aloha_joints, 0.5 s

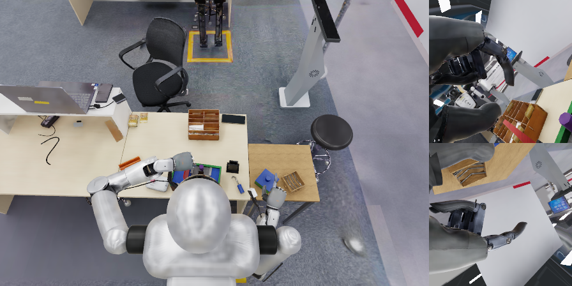R joints 13 18 -24 -92 68 -39 -28, 329 -333 170, 85 -2 -52, 46 -43 78, 97, tips 54 88 122, 46 202 105, 15 109 55, -1 115 59, -24 114 57. L joints -63 35 -73 -107 -65 -19 -21, 386 87 262, 60 -11 -79, -4 98 -17, 32, tips 42 -120 93, 44 -148 129, 17 -105 64, 1 -110 63, -23 -110 63. Camera -118 -38 1402, 48 0 -88, 1 -100 0
[-1.094, 0.615, -1.275, -1.868, -1.130, -0.327, -0.374, 0.34, 0.042, -0.120, 0.093, 0.044, -0.148, 0.129, 0.017, -0.105, 0.064, 0.001, -0.110, 0.063, -0.023, -0.110, 0.063, 0.235, 0.309, -0.418, -1.604, 1.180, -0.673, -0.481, 1.00, 0.054, 0.088, 0.122, 0.046, 0.202, 0.105, 0.015, 0.109, 0.055, -0.001, 0.115, 0.059, -0.024, 0.114, 0.057]

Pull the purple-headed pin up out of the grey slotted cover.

[-0.954, 0.418, -1.200, -1.728, -1.167, -0.518, -0.127, 0.41, 0.041, -0.120, 0.092, 0.044, -0.148, 0.129, 0.017, -0.105, 0.064, 0.001, -0.110, 0.063, -0.023, -0.110, 0.063, 0.235, 0.309, -0.418, -1.604, 1.180, -0.673, -0.481, 1.00, 0.054, 0.088, 0.122, 0.046, 0.202, 0.105, 0.015, 0.109, 0.055, -0.001, 0.115, 0.059, -0.024, 0.114, 0.057]
